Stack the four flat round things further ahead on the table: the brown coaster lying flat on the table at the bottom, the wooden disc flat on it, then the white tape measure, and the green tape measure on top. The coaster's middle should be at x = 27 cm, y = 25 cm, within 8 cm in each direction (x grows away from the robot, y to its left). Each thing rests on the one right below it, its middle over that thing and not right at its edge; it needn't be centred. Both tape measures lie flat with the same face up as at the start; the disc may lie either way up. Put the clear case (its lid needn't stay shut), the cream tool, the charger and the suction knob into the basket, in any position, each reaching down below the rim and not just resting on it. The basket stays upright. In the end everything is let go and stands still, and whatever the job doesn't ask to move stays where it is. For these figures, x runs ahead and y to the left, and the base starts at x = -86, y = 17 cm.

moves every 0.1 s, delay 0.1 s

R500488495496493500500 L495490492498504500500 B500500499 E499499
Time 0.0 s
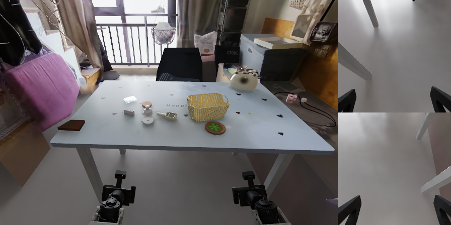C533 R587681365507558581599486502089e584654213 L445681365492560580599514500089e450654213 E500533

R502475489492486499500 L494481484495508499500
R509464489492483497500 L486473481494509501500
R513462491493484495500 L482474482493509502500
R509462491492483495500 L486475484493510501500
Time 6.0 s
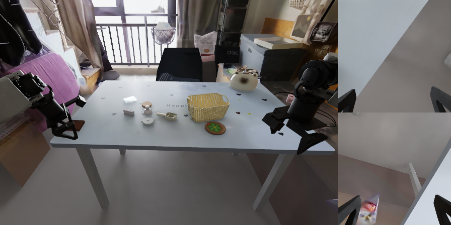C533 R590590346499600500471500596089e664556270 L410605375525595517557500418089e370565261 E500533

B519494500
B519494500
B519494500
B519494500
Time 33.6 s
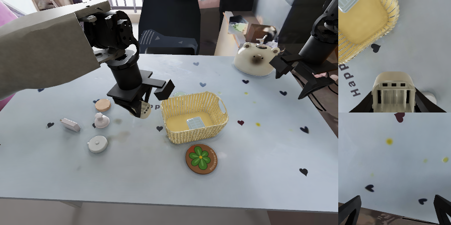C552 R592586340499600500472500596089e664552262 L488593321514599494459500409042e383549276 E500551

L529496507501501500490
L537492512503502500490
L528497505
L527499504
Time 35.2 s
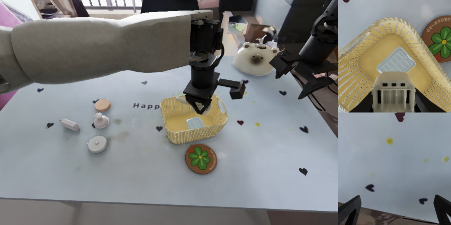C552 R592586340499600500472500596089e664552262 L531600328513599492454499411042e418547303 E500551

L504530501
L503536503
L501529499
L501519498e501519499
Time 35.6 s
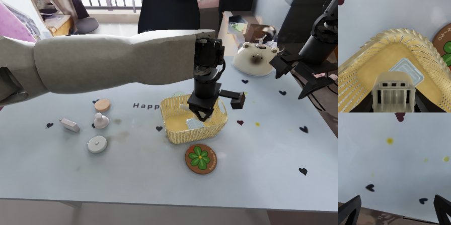C552 R592586340499600500472500596089e664552262 L531612329513599492455499411042e420553304 E500551

L501513500e500518498
L502508501
L500508500
L500504501500501500516
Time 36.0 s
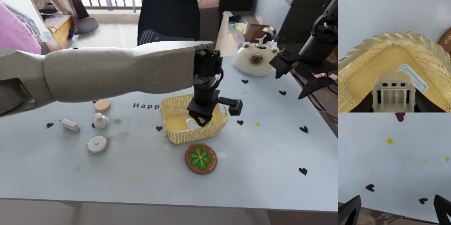C552 R592586340499600500472500596089e664552262 L532615329513599493455499411042e420558304 E500551

L500502502501501500516
L500500501501500500514
hold
hold
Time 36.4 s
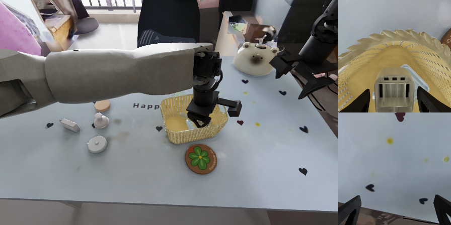C552 R592586340499600500472500596089e664552262 L532615329513599493454500411056e420558304 E500551

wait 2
L500494501
L500488501
L500475501
L501461501e500482501
L502453502e500477502
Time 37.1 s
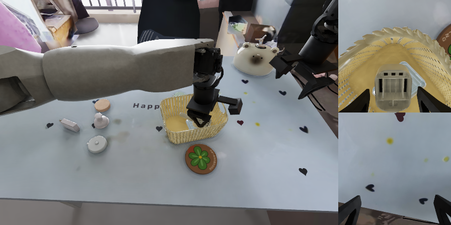C552 R592586340499600500472500596089e664552262 L531608329513599492455499411057e420554304 E500551

L501456502
L500475501
L500491500
hold
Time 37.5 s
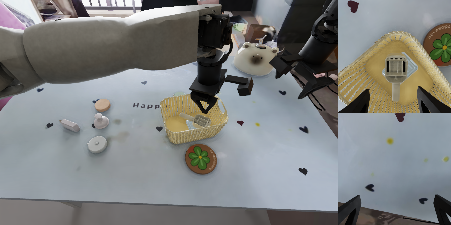C552 R592586340499600500472500596089e664552262 L532595330514599495454501411057e420548305 E500551

L499502499
hold
hold
L485498500500501500500
L470496501500502501500
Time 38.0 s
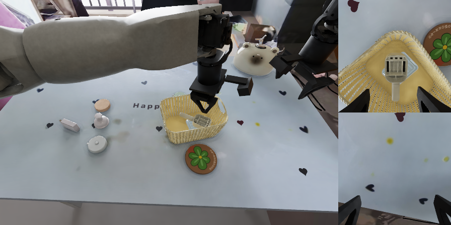C552 R592586340499600500472500596089e664552262 L531596330513599494454501411057e418547303 E500551

L460494503500502502500
L474495504
L476494504502501500500e480486488
L471494502502503501500e477486485
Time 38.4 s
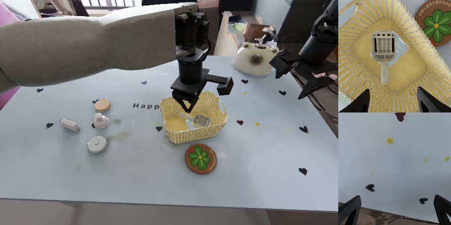C552 R592586340499600500472500596089e664552262 L519595330512599493452500412057e409546298 E500551

L463491502502503502500
L474493505
L475495504
L470496502501502501500
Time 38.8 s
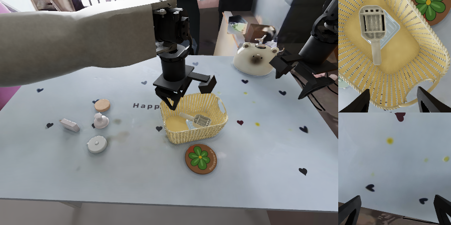C552 R592586340499600500472500596089e664552262 L508593331510599494450500413057e401543293 E500551

L463496502501503502500
L473496504
L475496503502501501500
L470497502501503501500
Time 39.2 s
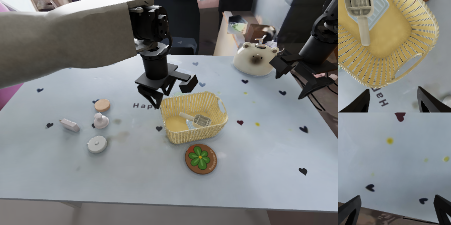C552 R592586340499600500472500596089e664552262 L496593332508600495448500415057e394542287 E500551

L463497502501503502500
L473498504
L475499504
L470500502502502501500
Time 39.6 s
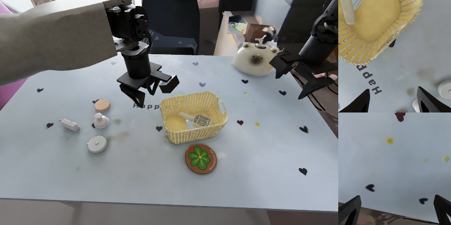C552 R592586340499600500472500596089e664552262 L485592332507600495445500416057e387542280 E500551

L462501502502503502500
L473499502
L475500503e487508485
L471503503501502501500e486510482
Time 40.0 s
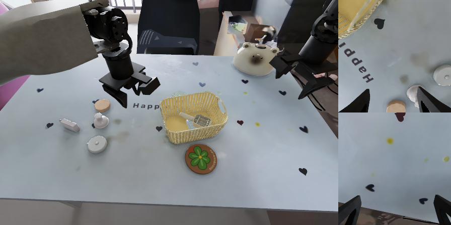C552 R592586340499600500472500596089e664552262 L474593333504600497443500418057e381543273 E500551

L463507502501502501500
L473507499
L475506500500501501500
L471507502501503502500
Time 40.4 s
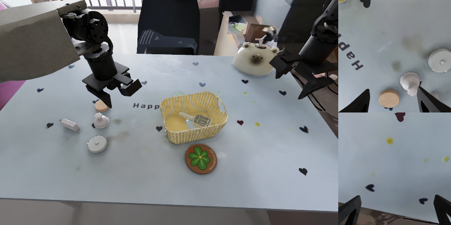C552 R592586340499600500472500596089e664552262 L462595333503600498441500419057e376545266 E500551

L464509502501502502500
L474506501
L479507500500500500500e492510486
L480507502501502501500e493511487
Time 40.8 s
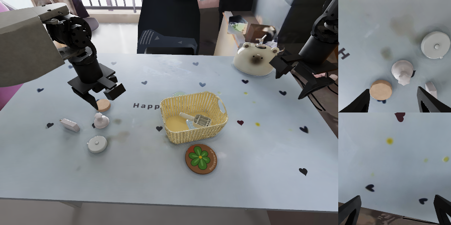C552 R592586340499600500472500596089e664552262 L452597334502600499439500421057e372547260 E500551

L478510501
L479510499
L483506500500500501500
L487504501
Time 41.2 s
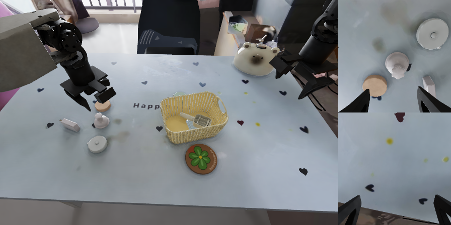C552 R592586340499600500472500596089e664552262 L445599334501600500438500422057e370549257 E500551

L490503502
L494503501
L497505501
L499507500
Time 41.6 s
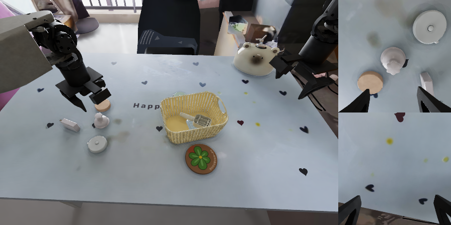C552 R592586340499600500472500596089e664552262 L443600334500600500438500422057e369550255 E500551

L498509500
L498509500
L499505500
L499502500
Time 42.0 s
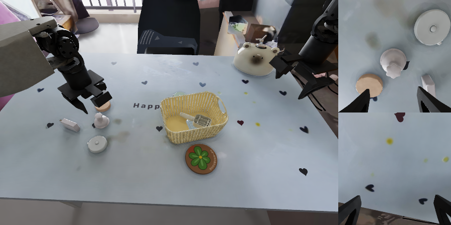C552 R592586340499600500472500596089e664552262 L443603334500600500438500422057e369550255 E500551

hold
hold
L498512501
L496523501
L497531498
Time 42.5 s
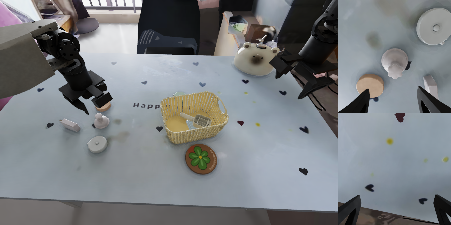C552 R592586340499600500472500596089e664552262 L443606335500600501438501422057e369552255 E500551

L498532498
L499522499e501515499
L499514500e501514499
L500511499
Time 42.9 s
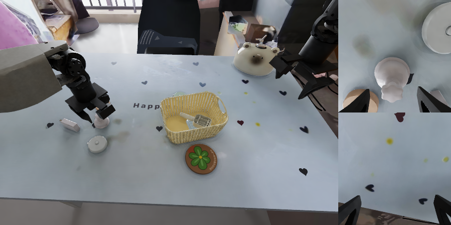C552 R592586340499600500472500596089e664552262 L442615335500600501438501422057e369555254 E500551

L500510498
L500506499
L499503501
L499502501501501500460
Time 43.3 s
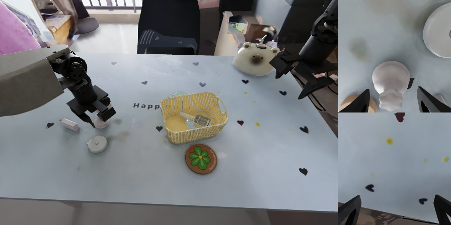C552 R592586340499600500472500596089e664552262 L442618334500600500438500422057e369557254 E500551

L499501501501501500460
L500501500500500500464
L501501500500500500484
L501501500500500500489
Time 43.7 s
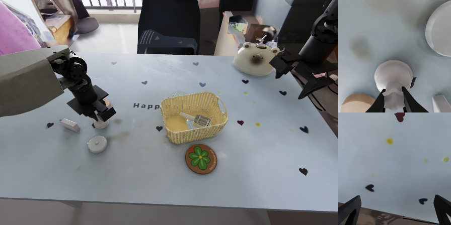C552 R592586340499600500472500596089e664552262 L442618335500600501437501422019e369557254 E500551

L500501500500500500489
L500501499500500500489
L500495500
L500489500
L500469501
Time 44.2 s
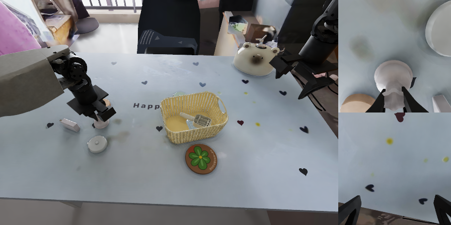C552 R592586340499600500472500596089e664552262 L442618335500600500437500422019e369556254 E500551

L500451501
L502460504
L502483504
hold
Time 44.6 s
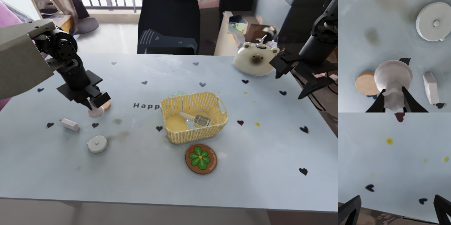C552 R592586340499600500472500596089e664552262 L442603336500600502438502422019e369553254 E500551

L500505497
hold
hold
hold
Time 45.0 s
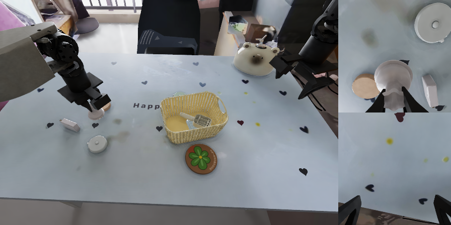C552 R592586340499600500472500596089e664552262 L442605335500600500438500422019e370553256 E500551

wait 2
L520487499
L539474498
L553466499
L557464501
L548474500
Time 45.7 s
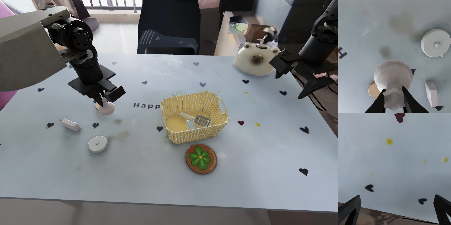C552 R592586340499600500472500596089e664552262 L458594334500600500439500421019e375550264 E500551

L541482500e519479528
L537487499e519477525
L524488500e513480517
L527488502
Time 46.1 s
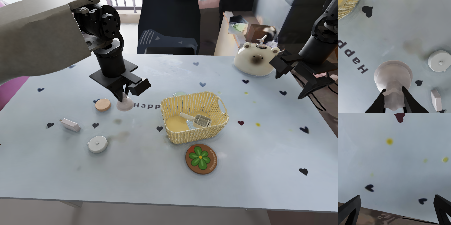C552 R592586340499600500472500596089e664552262 L472589333500600499438499422019e382545274 E500551

L533492501
L538495499
L528498499
L527499500e518488517
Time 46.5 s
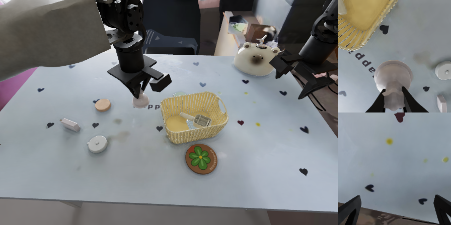C552 R592586340499600500472500596089e664552262 L485587332500600500436500423019e389541282 E500551

L530499501e521486519
L536496502
L529496501
L528499500
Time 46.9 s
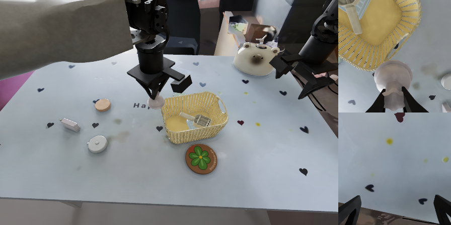C552 R592586340499600500472500596089e664552262 L496587331500600500436500423019e397538289 E500551

L531500500
L537500501
L529500499e523490515
L528500499e523489514
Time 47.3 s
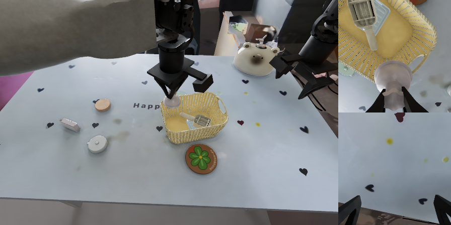C552 R592586340499600500472500596089e664552262 L509587331501600500436500423019e406536296 E500551

L530498501
L537498502
L529499499
L527507498
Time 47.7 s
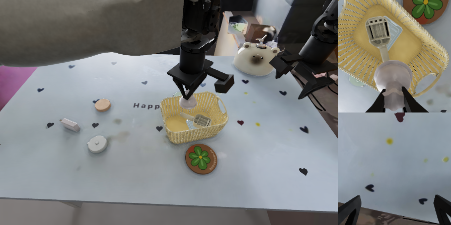C552 R592586340499600500472500596089e664552262 L520587331500600500437500423019e415534301 E500551

L528513500
L533517501
L524513498
L513522498e513506506
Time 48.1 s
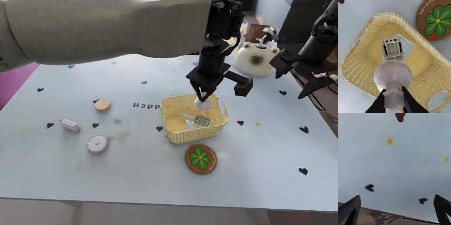C552 R592586340499600500472500596089e664552262 L531591330500600500436501423019e423536305 E500551

L506532501e507514504
L504539501
L504527499
L503518499
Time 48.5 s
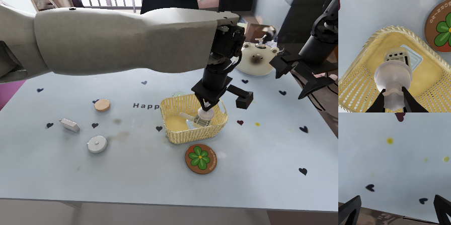C552 R592586340499600500472500596089e664552262 L532603330500600500437500422019e426540307 E500551

L501514501
L501509503
L500508502e501514501
L500505501500500500523e501513501
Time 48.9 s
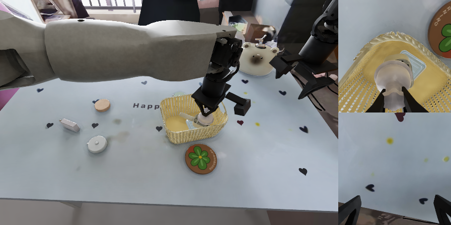C552 R592586340499600500472500596089e664552262 L532606331500600501437501422019e427544307 E500551

L500505500499500500523
L500503500499500501518
hold
hold
